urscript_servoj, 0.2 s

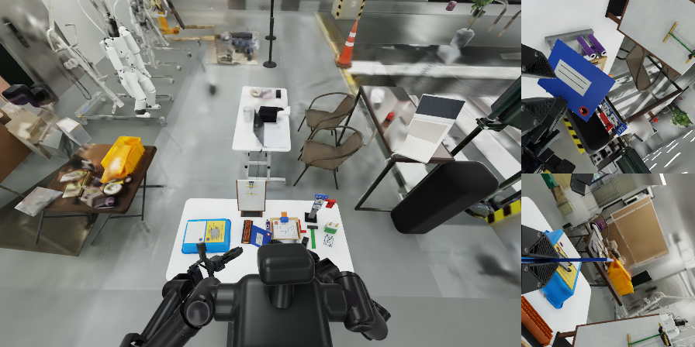R joints 9 -35 32 -97 -38 -6 35, 339 -6 249, 43 89 -11, 80 -44 -40, 4. L joints 53 42 16 -131 72 24 -22, 276 164 309, 58 -74 -33, -33 -59 74, 23. Camera -81 67 1420, 62 -1 -79, 1 -100 2
servoj([0.1603, -0.6023, 0.5564, -1.6948, -0.6718, -0.1081, 0.6084]) # right
rq_move(245) # right
servoj([0.9249, 0.7341, 0.2717, -2.2858, 1.2598, 0.4183, -0.3854]) # left
rq_move(197) # left

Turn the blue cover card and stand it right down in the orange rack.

servoj([0.1268, -0.5718, 0.5733, -1.5655, -0.2910, -0.4334, 0.5610]) # right
rq_move(255) # right
servoj([0.9731, 0.5948, 0.1719, -2.3750, 1.1282, 0.3299, -0.2247]) # left
rq_move(194) # left
